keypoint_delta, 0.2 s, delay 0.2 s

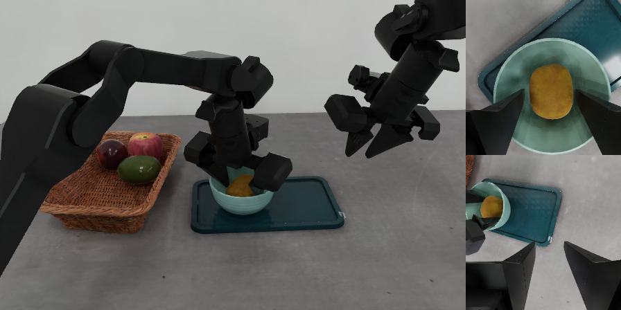R 211 326 622, -31 92 23, 93 23 30, 37. L 16 412 643, 17 95 26, 83 1 -56, 67. Camera 458, 0 47 88, 100 0 0

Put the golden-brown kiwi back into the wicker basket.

R500500500496499499504501501 L491448486496500502503500497
